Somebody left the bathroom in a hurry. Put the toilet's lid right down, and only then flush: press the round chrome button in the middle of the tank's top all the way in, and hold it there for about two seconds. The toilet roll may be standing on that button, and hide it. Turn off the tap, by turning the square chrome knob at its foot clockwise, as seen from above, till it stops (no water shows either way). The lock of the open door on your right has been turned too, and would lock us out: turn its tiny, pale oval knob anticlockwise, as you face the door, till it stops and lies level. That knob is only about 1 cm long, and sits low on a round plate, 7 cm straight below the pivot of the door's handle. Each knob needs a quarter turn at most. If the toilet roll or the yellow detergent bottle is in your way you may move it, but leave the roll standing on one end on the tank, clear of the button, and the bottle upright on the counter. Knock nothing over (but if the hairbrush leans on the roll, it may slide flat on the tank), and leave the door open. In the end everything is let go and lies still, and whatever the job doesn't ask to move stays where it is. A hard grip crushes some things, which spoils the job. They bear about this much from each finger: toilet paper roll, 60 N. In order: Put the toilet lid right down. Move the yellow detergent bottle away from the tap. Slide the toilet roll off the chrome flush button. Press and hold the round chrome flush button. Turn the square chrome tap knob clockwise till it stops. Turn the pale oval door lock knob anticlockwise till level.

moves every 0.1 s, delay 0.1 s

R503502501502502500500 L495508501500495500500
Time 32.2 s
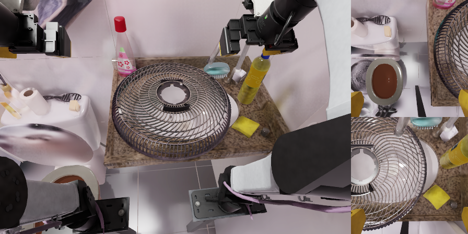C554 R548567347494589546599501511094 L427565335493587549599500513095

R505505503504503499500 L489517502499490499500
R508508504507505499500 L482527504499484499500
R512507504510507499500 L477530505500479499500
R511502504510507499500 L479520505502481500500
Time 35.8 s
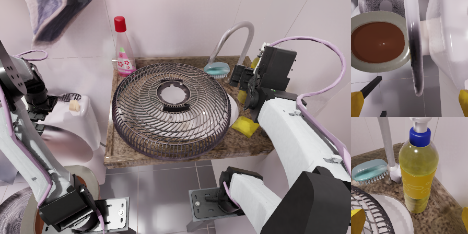C554 R570596358533544584593499464094 L381651346466594497493500600095

R509496510511505497500 L484522499499495503500
R509499510511505497500 L484523498499497502500
R507499508509504498500 L487521496498497502500
R506496507509504498500 L488517496498498502500
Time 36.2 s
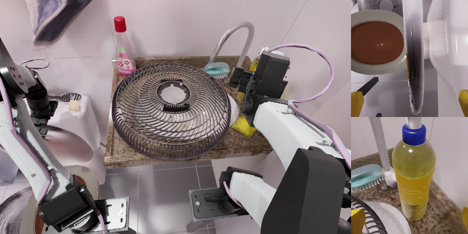C554 R572599360537539584592499460094 L378659346465594497489499599095

R506493507509504498500 L489514497
R505495505508504498500 L490513496
R504497504507503499500 L491513495497499501500
R503496504506502499500 L492511494497499501500
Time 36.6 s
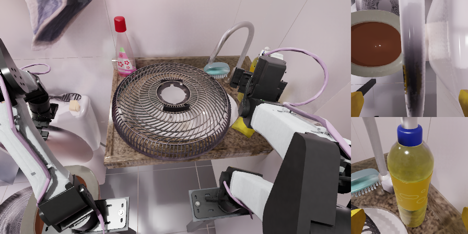C554 R573600362540534585591499458094 L377663347465593498488498599095

R503496504506502499500 L492510494497499500500
R503497504505502499500 L492510494497499501500
R503499503505502499500 L492511494497499500500
R502498502504502499500 L493510494496499500500
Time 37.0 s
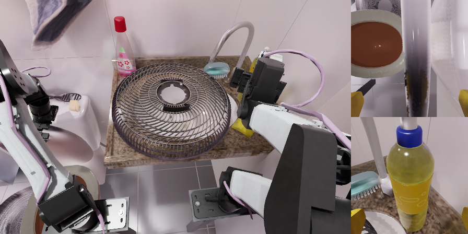C554 R574600363540532586591500458094 L376666346465593498487498599095

R502497501504502500500 L494507495496500500500
R501495501504502500500 L495504495497500500500
R501496500503502500500 L496502495497500500500
R501497500 L496502494497500500500
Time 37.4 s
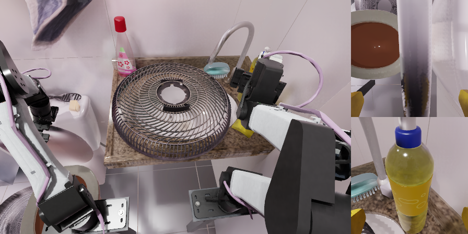C554 R574600363541530586590500457094 L375667347464593498488498599095

R501498500 L496503494496499500500
R500498500 L496502494497499500500
L498502495497500500500
L501502494
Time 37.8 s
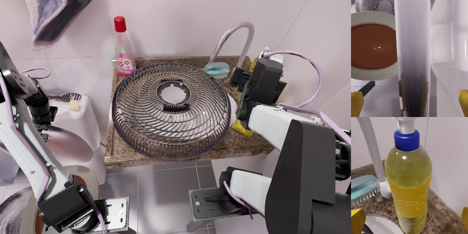C554 R574600363542529586590500456094 L374667347464593497487498599095

L502501496
L502501497
L502501498
L501501499
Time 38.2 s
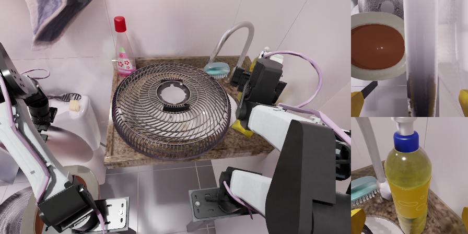C554 R574599363543529586589501455094 L374667345464593495487500599095

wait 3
R502501505501499499500 L502501493
R504502509 L503501486
R507502516503499498500 L503501477
R508498521506499497500 L501497475
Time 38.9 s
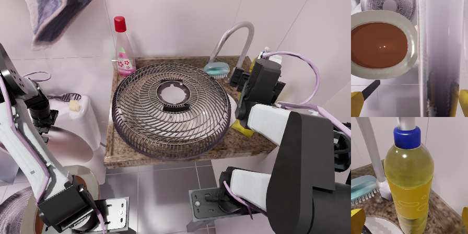C554 R574601364542529586590501456094 L375670342466594493488503599095

R510493525508499497500 L497490476504500502500
R512488528509499496500 L497486472503500501500
R512481526509499496500 L499488460
R511478524509499496500 L500491454500499499500
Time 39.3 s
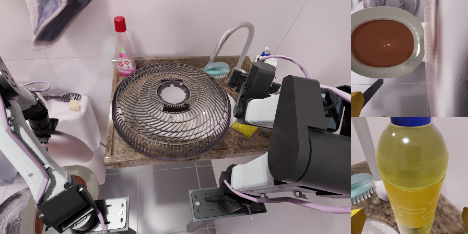C554 R576607370542529586590501455094 L377672333467594494488502599095

R508480518507499496500 L499492460
R507484515505499497500 L499494461500499499500
R506488512504499497500 L499496461
R507489512503499498500 L500498456500500500500
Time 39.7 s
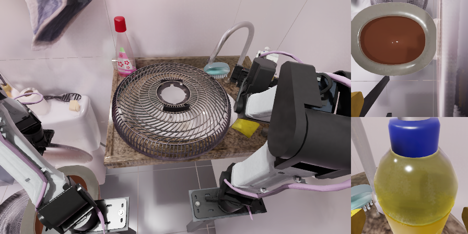C554 R578605374543525587590502455094 L378672322469595493487503599095

R506489510503499498500 L499497466
R506488509503499498500 L499499468500500500500
R505489508503499498500 L498501468500501500500
R505490508502499498500 L500504460
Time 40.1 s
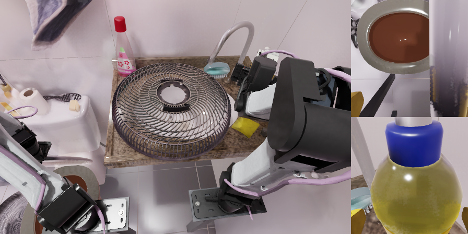C554 R579605376543524587590502455094 L379675309472596493487504599095

R505490507 L499502467
R504490507502499498481 L499504469500501500500
R504491506502499498481 L499508470
R504492506501499498489 L501513463500501500500
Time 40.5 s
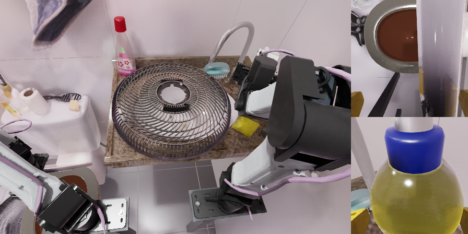C554 R579604377543524587590502456087 L380677299474596492486505599095

R504491506 L501512469
R504492505501499498476 L502515470498501499500
R503495504501499498476 L502517471
R502496503501499499486 L503522465500501499500
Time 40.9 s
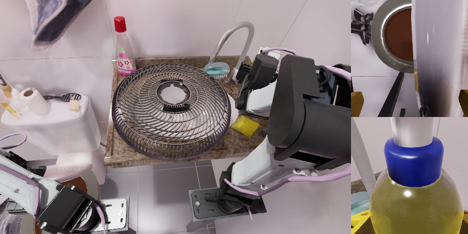C554 R580603378543523587590502456061 L381682288476597491486505599095

R501496503501499499495 L502517473
R501496502501500499460 L502517475500502499500
R501496502501500499460 L501519476500503500500
R501496501501500499460 L502525470500503499500
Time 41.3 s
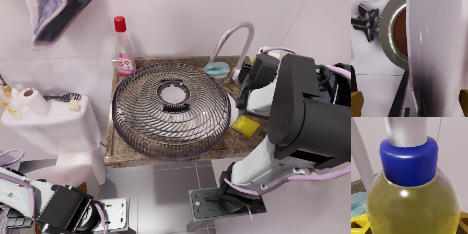C554 R580603378542523588590501457054 L382688279478597490485507599095

R501496501501500500460 L501519478
R501496501501501500460 L500520480501503499500
R501496501 L499522481501504500500
R501496500 L499529475501503499500
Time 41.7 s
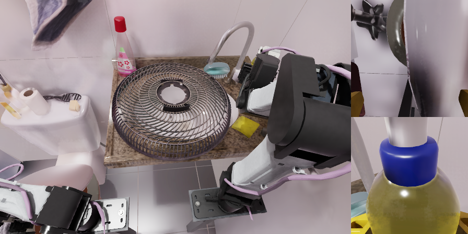C554 R580603378542523588590501457053 L384696269481598488485509598095

R501496500 L498522482
R501497500 L498522484502503500500
R501496500 L497525484502504500500
R501497500 L498532479501503500500
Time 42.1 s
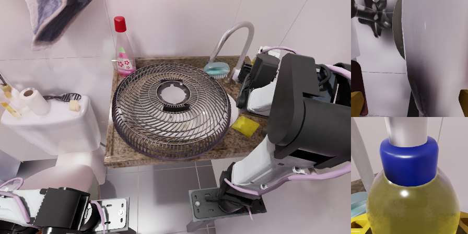C554 R580603378542523588590501457053 L385705261484598487485510598095

R500497500 L497524485
R501497500 L497523487502503501500
R501497500 L495526487502503501500
R501497500 L498534483501502500500
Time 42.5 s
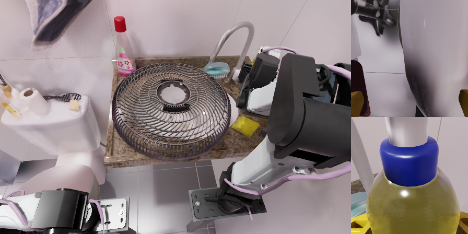C554 R580603378542523588590501456053 L385714254487598487486511598095

R500497500 L498526488
R500497500 L497525490501502500500
R500497500 L495528489
R500497500 L497537486501501499500
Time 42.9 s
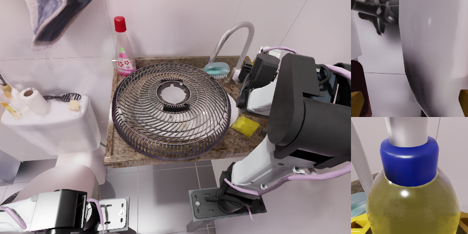C554 R580603378543523587590501456053 L386723250488598486486512598095

R500497501 L500528490
R500496501 L501527492
R500494501 L498529493501502499500
R500493501502499499490 L501539491501501498500
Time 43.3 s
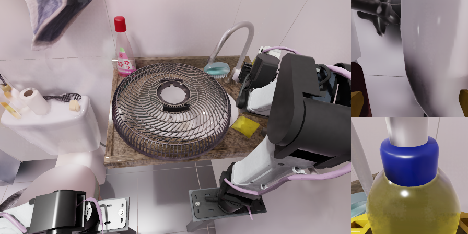C554 R580603378543523587590501456053 L385735245490598486486513598095

R500493501 L502529494
R499490502 L503528495501501497500
R499487502503499499490 L500530495
R499486502504499499490 L502530496501500497500
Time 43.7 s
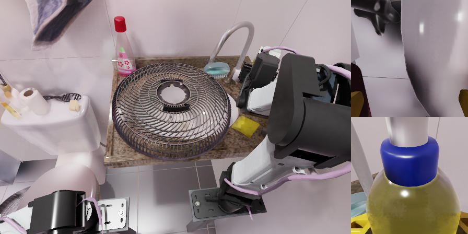C554 R580603378543524587590501456053 L385746242491599485487513598095

R499482502505499499490 L504529497501500497500
R499479502505499498490 L504524498501500497500
R499477503506499498490 L503521500
R499474503507499498490 L503518500
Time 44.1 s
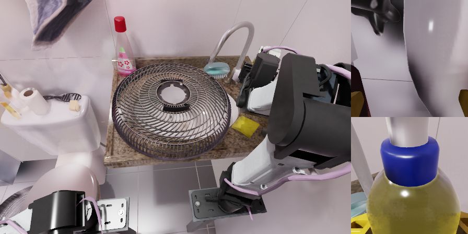C554 R581603378543524587590501456053 L385755241493599485487514598095

R499471503508499498490 L503514501
R500469503508499498490 L503513501501499498500
R500467504509499497490 L503511501
R500466505510499497490 L503510501
